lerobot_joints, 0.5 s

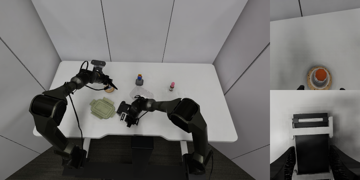R joints 55 117 -68 8 32 -27, 225 35 23, 6 24 -97, 96 -27 0, 44. L joints -12 95 -63 3 24 -2, 422 201 150, 57 -13 -81, -23 -97 -1, 42. Camera -162 -14 910, 56 3 -83, 5 -100 0
{"right_j1.pos": 55.0, "right_j2.pos": 116.7, "right_j3.pos": -67.5, "right_j4.pos": 8.4, "right_j5.pos": 32.5, "right_j6.pos": -27.0, "right_grip.pos": 44, "left_j1.pos": -12.1, "left_j2.pos": 95.2, "left_j3.pos": -62.9, "left_j4.pos": 3.0, "left_j5.pos": 24.1, "left_j6.pos": -2.3, "left_grip.pos": 42}

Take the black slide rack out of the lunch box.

{"right_j1.pos": 55.0, "right_j2.pos": 117.0, "right_j3.pos": -67.6, "right_j4.pos": 8.1, "right_j5.pos": 32.6, "right_j6.pos": -26.9, "right_grip.pos": 63, "left_j1.pos": -12.1, "left_j2.pos": 95.2, "left_j3.pos": -62.9, "left_j4.pos": 3.0, "left_j5.pos": 24.1, "left_j6.pos": -2.3, "left_grip.pos": 41}
